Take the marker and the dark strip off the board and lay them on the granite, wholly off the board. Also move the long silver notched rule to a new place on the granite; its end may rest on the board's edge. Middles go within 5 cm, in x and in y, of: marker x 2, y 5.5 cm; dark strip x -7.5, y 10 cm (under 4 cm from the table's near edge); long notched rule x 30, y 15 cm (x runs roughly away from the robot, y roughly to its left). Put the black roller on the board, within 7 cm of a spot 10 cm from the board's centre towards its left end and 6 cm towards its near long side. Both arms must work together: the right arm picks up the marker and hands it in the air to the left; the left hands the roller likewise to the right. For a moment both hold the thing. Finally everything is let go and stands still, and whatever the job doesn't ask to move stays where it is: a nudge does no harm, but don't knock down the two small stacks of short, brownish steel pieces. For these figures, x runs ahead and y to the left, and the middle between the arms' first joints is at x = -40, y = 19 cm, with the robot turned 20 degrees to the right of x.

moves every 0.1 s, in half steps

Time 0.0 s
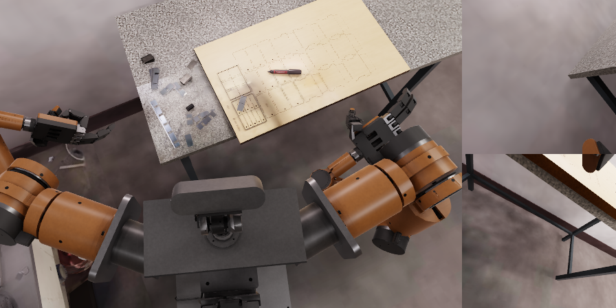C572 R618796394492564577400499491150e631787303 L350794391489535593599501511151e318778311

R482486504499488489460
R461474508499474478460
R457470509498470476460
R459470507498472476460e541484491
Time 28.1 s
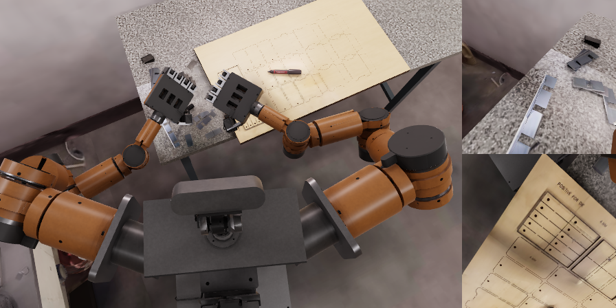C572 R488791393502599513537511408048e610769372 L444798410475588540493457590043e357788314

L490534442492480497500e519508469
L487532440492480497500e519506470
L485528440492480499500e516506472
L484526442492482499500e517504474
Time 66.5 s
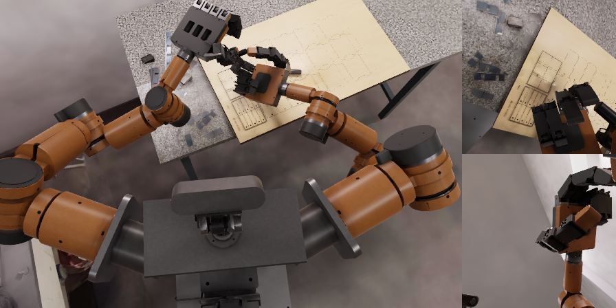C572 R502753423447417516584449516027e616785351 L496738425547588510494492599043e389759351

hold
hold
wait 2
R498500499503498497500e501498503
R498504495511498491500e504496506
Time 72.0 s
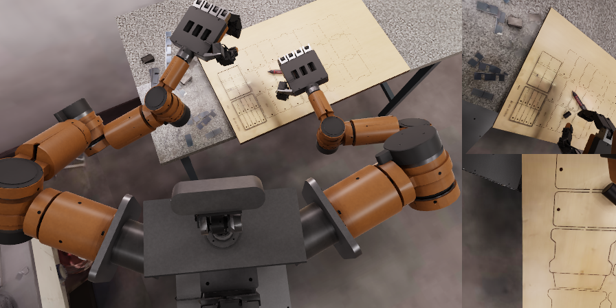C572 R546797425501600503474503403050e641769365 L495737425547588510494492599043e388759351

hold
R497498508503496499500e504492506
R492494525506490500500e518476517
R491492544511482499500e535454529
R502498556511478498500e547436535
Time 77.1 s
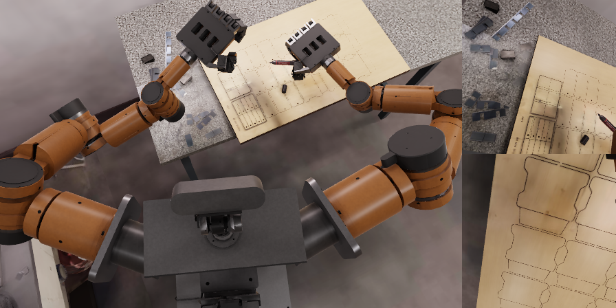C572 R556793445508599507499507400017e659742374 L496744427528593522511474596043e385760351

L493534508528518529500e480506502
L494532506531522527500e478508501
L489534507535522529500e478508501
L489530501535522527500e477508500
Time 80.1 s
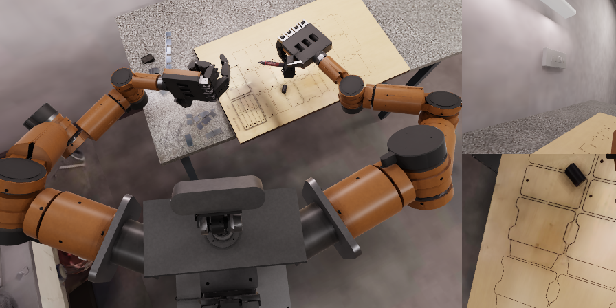C572 R543794442491598485498485401017e652749375 L482755415536521591569429489043e365765351

R408496466458500536500e451548502
R400488459455498540500e448550497
R396480452450498542500e442552495
R393468447446496547500e439552492
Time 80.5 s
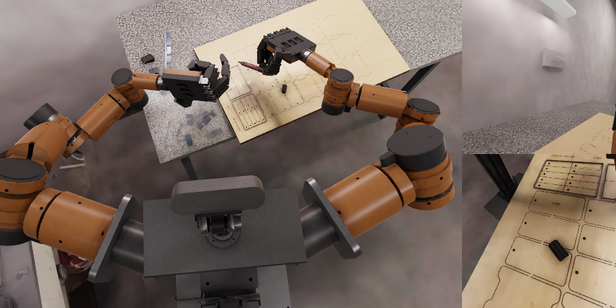C572 R521790432464579451509451413017e641759375 L482755415536521591569429489043e365765351

R397458448446496547500e439550486
R405450451448496548500e440548484
R417444453452496547500e444544479
R433446462455498544500e451538477
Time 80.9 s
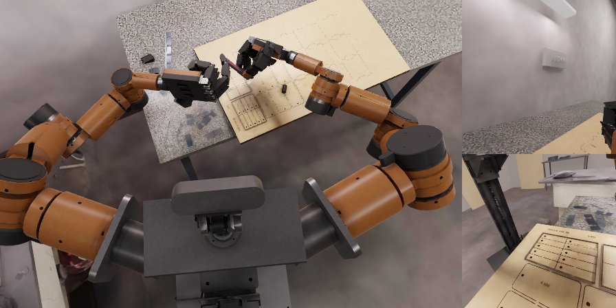C572 R502780422444539427533430437017e629769371 L482755415536521591569429489043e365765351

R445450471459498539500e455532478
R458458479468498531500e462524483
R471466486475498523500e471518486
R484482492485498514500e484510492
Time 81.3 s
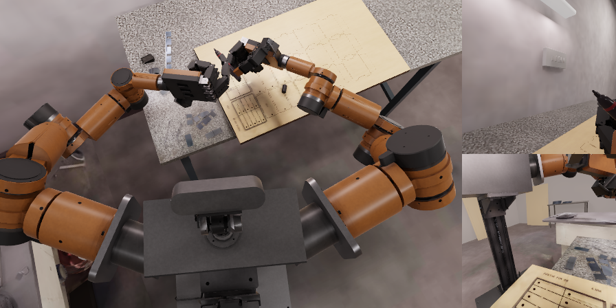C572 R495772418440510421549426454017e621774368 L482755415536521591569429489043e365765351

R494492498494500506500e495504496
hold
hold
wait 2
L502502507e507496504
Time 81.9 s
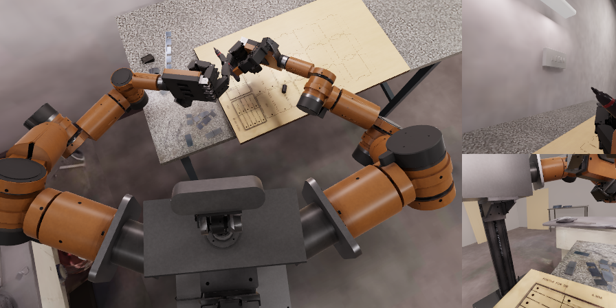C572 R494771418440508420550426455017e621774367 L482755415536521591569429489043e366764352

L510504527e526486511
L517506544e545476517
L521504545e553472518
L522502535e548472514
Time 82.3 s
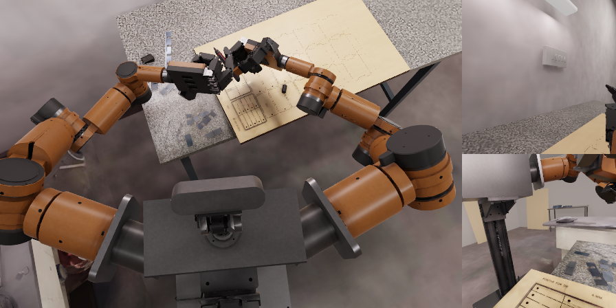C572 R494771418440508420550426455017e621774367 L486757424536521591570429489043e373760355

L516500520498500499500e533480509
L506500506e513492505
hold
hold
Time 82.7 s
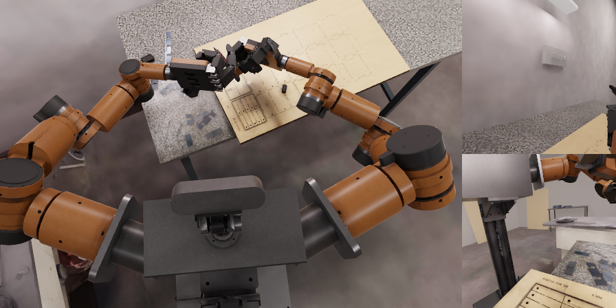C572 R494771418440508420550426455017e621774367 L487757425536522591569429490043e377758356

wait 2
L502498501500500500491
L504496499500500500491
L504496499
L504496499
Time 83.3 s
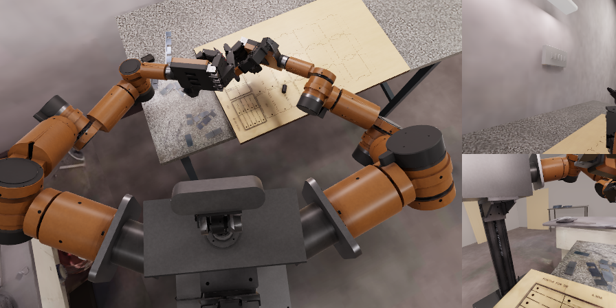C572 R494771418440508420550426455017e621774367 L488756425536522591569429490034e377758356

L503496499
L503498499499502502490
L502500501499502502490
L500498500500500500491
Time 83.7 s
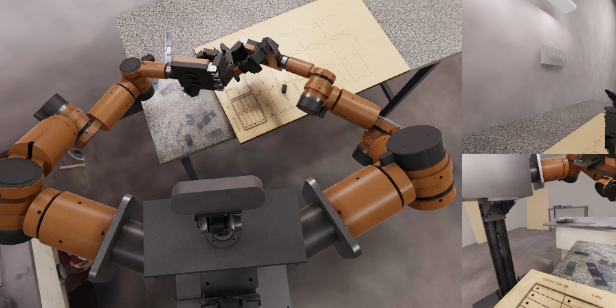C572 R494771418440508420550426455017e621774367 L488756425536522591570429489021e378757356

L500500500500500500492
hold
hold
hold
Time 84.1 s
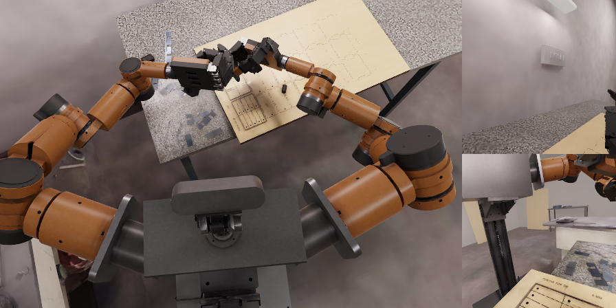C572 R494771418440508420550426455017e621774367 L488756425536522591570429490016e378757356

hold
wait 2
R500498500500500500532
R502498501500500500532
R504498501500500500510
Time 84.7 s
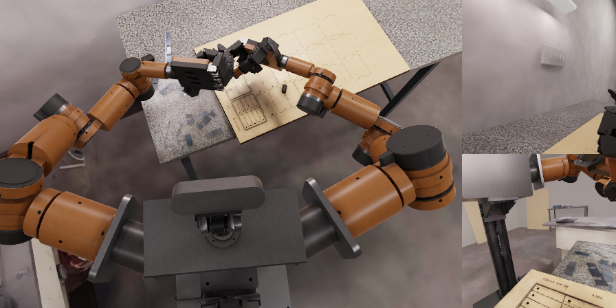C572 R494771418440508420550426455048e621774367 L488756425536522591570429490016e378757356

R504498501
R503498503500500500511
R503498503500500500511
R503498503
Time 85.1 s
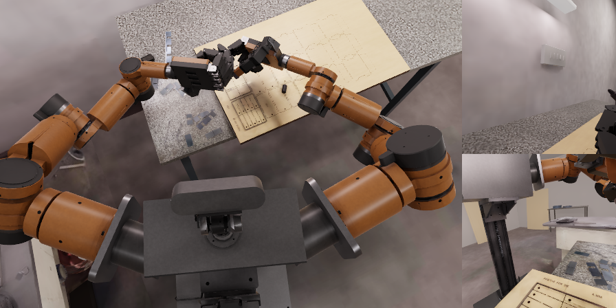C572 R495771418440508420550426455058e622774368 L488756425536522591570429490016e378757356

hold
hold
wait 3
R509498510e511490510
R533490534500498500500e531464532
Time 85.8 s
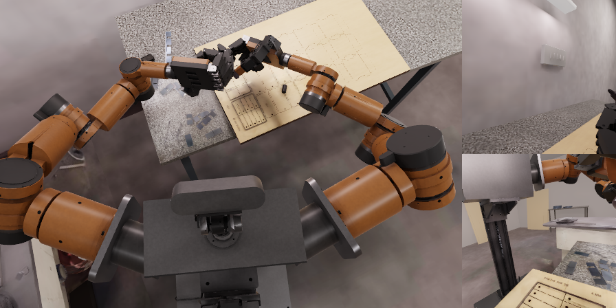C572 R497770420440507420550426456057e624771370 L488756425536522591570429490016e378757356

R552484558e546446545
R546482556e539454534
R520490528e516480514
R504496506
